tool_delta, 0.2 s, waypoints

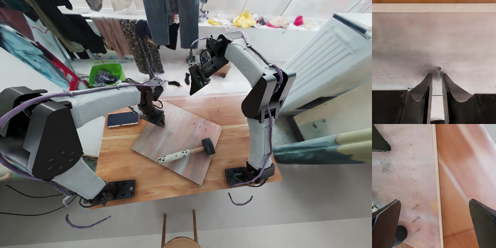R 66 440 378, -69 71 -14, 41 55 73, 87. L -107 540 220, 5 100 -3, 43 1 90, 12. Camera 565, 5 92 39, 100 -5 0

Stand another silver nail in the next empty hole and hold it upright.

R500500500500500500500 L501502500500500500488
